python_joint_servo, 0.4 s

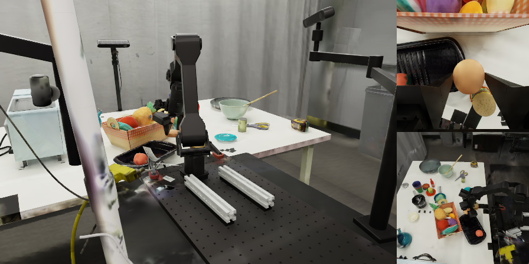R joints -20 110 69 -39 -9 -39, 365 -102 84, 22 9 -97, 34 -94 -1, 56. Camera -684 375 477, 82 -47 -33, -50 -87 -1
arm.servo_j([-0.341, 1.921, 1.212, -0.681, -0.155, -0.677])
arm.gripper.move(0.056)

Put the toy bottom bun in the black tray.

arm.servo_j([-0.221, 1.782, 1.013, -0.587, -0.130, -0.521])
arm.gripper.move(0.044)
